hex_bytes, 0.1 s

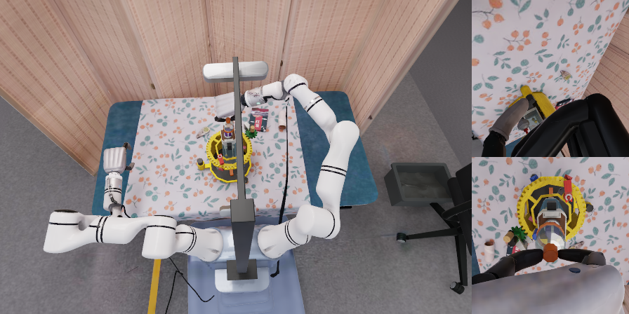R -43 845 621, 0 100 2, -99 0 -11, 17, tips -7 99 116, -21 114 146, -26 82 95, -39 82 75, -57 86 66. L -458 985 537, 41 75 52, -16 -51 85, 54, tips 19 87 124, 37 138 142, 39 81 90, 54 82 79, 65 87 60. Camera 1245, -1 88 48, 100 2 0

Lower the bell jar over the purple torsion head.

7F080D81E800800800EB98008008008008008008008008008008008008008008008008008008008008006C3800800800800800800800800800800800800800800800
